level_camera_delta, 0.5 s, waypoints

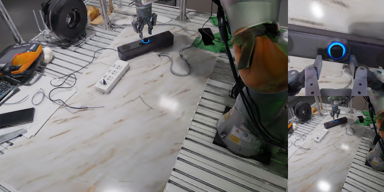R -28 649 1010, 0 100 -1, 82 0 58, 53. Camera 750, -4 74 67, 100 5 0

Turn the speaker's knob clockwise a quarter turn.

R501522502501500500501
